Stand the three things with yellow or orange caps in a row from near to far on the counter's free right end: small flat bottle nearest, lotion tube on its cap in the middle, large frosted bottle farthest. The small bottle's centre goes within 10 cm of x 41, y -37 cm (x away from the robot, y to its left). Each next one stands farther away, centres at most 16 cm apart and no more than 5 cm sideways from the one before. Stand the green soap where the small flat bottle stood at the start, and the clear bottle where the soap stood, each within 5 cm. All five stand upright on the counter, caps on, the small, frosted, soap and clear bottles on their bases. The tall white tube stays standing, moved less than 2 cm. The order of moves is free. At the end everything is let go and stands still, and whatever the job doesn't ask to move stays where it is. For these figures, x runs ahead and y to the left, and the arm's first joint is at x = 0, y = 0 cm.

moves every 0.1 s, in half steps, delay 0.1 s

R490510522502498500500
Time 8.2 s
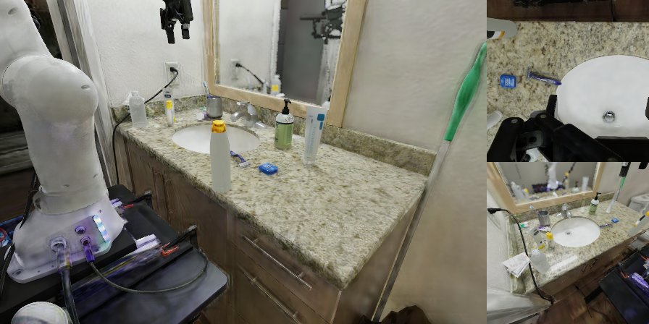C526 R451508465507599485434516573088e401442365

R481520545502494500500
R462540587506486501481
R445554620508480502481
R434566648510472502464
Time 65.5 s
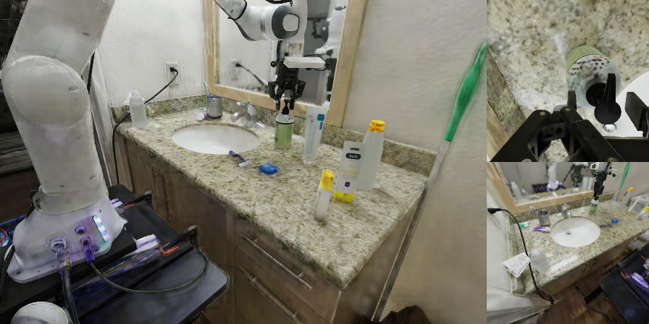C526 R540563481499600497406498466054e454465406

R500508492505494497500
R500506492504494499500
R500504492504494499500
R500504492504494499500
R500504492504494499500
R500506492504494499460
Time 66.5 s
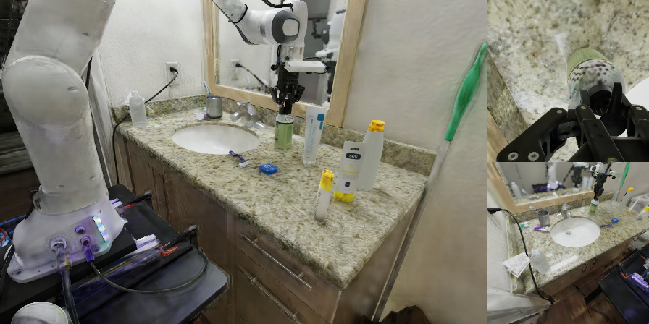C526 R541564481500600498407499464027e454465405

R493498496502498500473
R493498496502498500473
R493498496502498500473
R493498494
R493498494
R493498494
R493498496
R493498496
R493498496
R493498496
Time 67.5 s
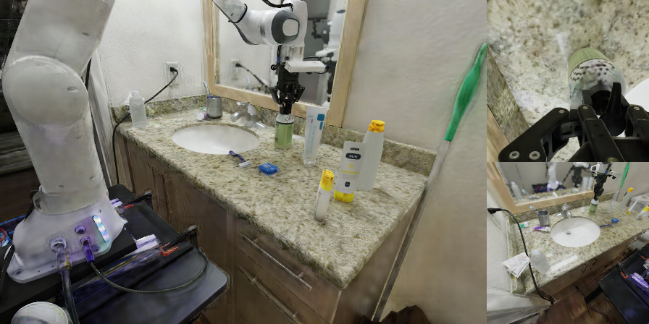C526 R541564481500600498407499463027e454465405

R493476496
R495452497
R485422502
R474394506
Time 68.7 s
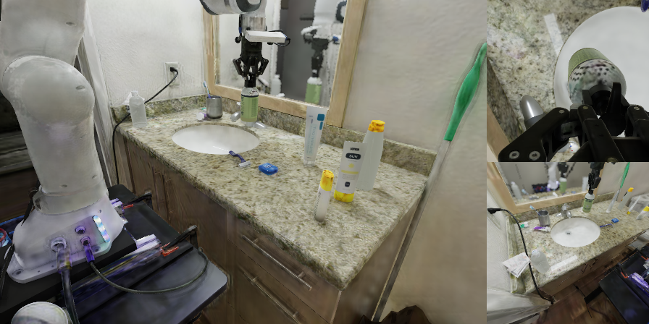C526 R501543498498600500409498460027e437453400

R344494562499508496490
R347492567500508494490
R348486571500508494490
R349482576501508494490
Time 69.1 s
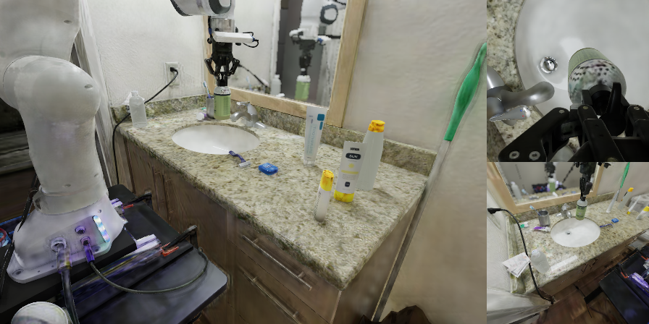C526 R471544509498600498409497459027e429451401

R350476580501508494490
R352474582501508494490
R356478590501510496490
R358484598501510496490
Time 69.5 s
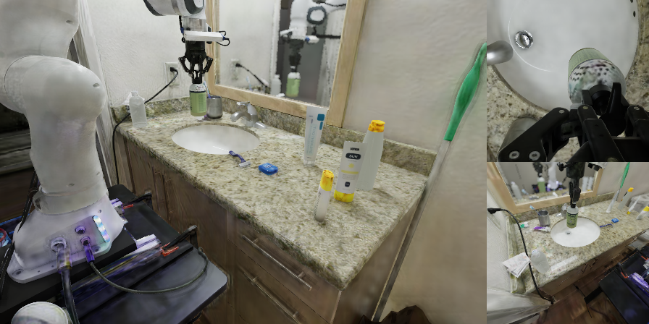C526 R448543518499600499409498459027e425451404

R360504605500510498490
R364522608499508498490
R380546602498508500490
R395560597498508500490
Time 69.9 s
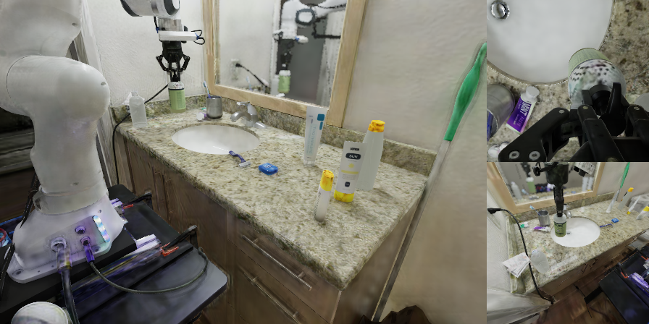C526 R425545529500600500409500459027e421455411

R433574580498510500490
R463580567500510498490
R489572551500510498490
R504558540500510498490
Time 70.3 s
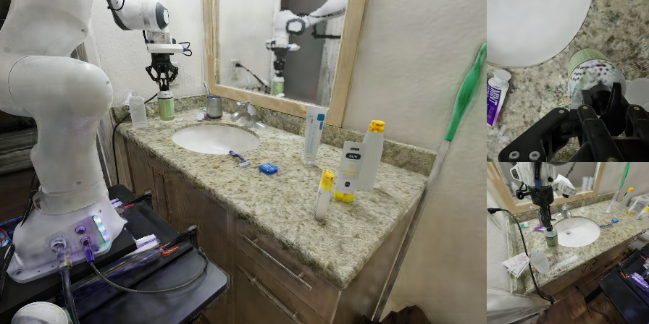C526 R415558536499600498409498459027e421461420

R508538533500508498490
R509522529503508497490
R510514527503508497490
R510510525503508497490
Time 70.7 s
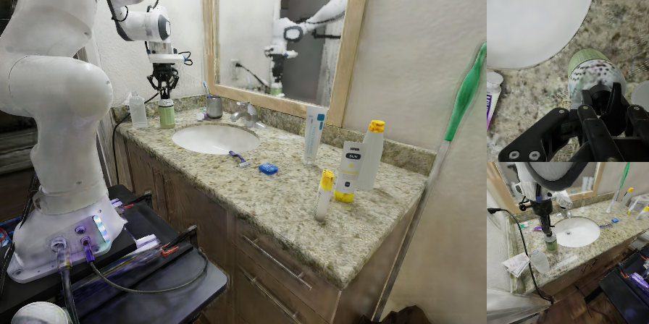C526 R414564537498600498409498459027e421464422

R509510523501508496490
R509510521501508496490
R509508521501508496490
R509508521501508496490
R509508521501508496490
R509508521501508496490
R509508521501508496490
R507508520500506498490
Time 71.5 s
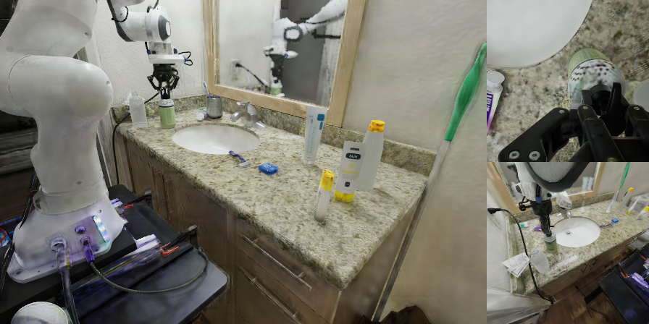C526 R415564538499600499408499461027e422464423

R506508516
R503508511
R502508507
R501508504
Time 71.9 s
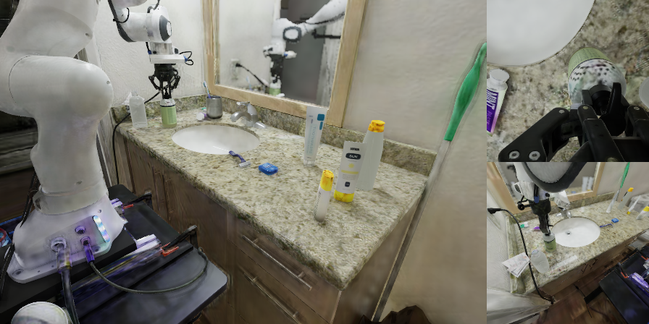C526 R416564540499600500407499462027e422465424

R500508502
R500508502
R500508502
R500508502
R500508502
R500508502
R500508502
R500508500
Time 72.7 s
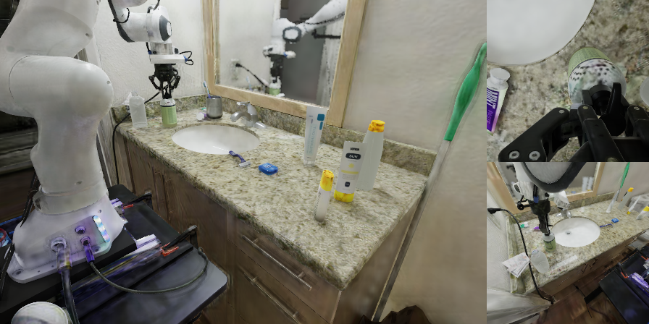C526 R416564540500600500407500462027e421465424

R500508498
R500508498
R501508496498502500525
R501508496498502500525
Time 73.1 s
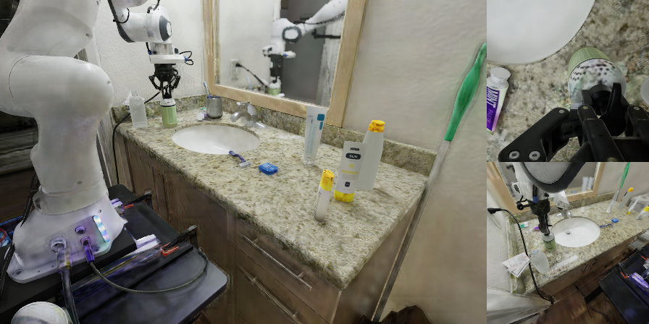C526 R416564540500600500407500463027e421465424

R501508496498500500525
R499504498498500500517
R499480498498500500507
R499454498
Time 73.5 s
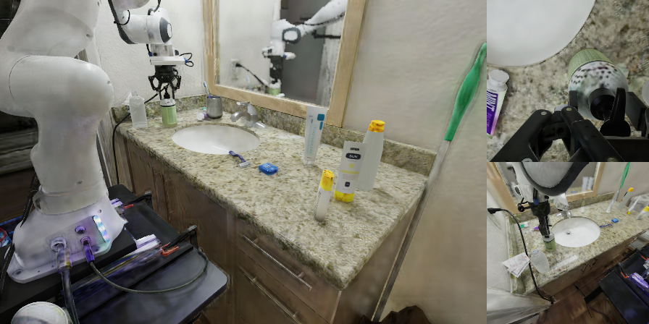C526 R416565540500600499407499463052e421466425

R499422496
R500396492
R481384487
R458382479
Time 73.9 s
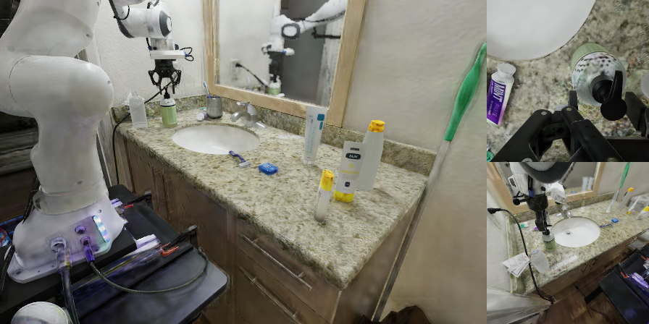C526 R416554542501600500407501463052e420465424

R420402474498500501516
R390424468497502503516
R368460467497502503530
R360486465497502503519
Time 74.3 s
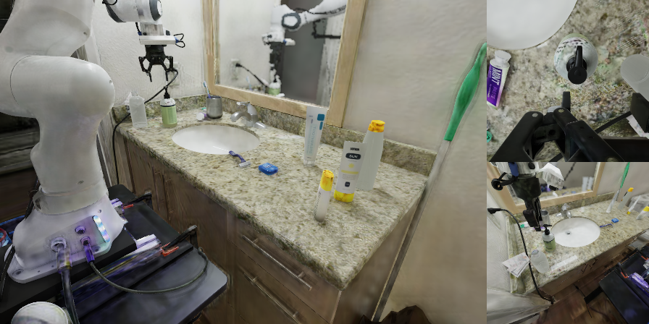C526 R400546542501600501407501464072e416463423

R377506465495502503520
R395516465496502501513
R427518471
R450516479
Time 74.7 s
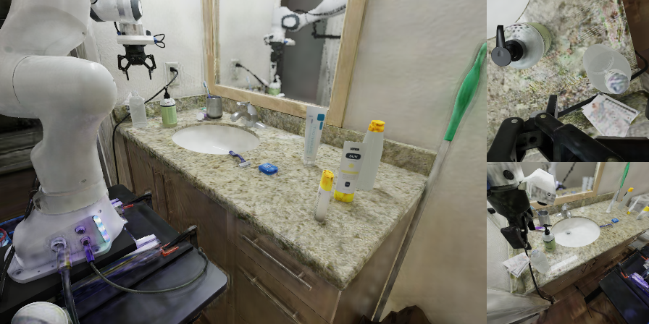C526 R385548539500600499407500465088e412463423

R473508485
R488500489
R495494488
R497490489
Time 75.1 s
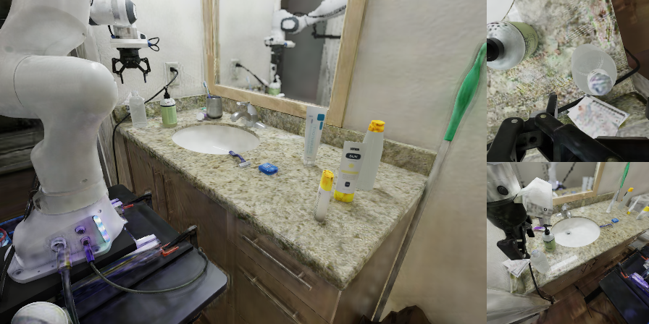C526 R382550538500600498406500465088e410464424

R497490489
R497490489
R497490489
R497490489
R499490487
R501490488
R505492489
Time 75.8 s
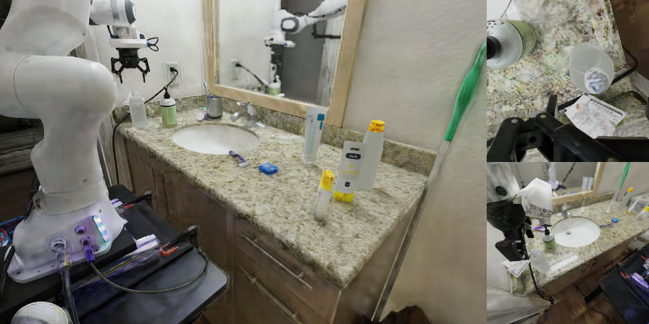C526 R381550538500600499406499465088e410464424

R507492489
R507492489
R507492489
R504492491
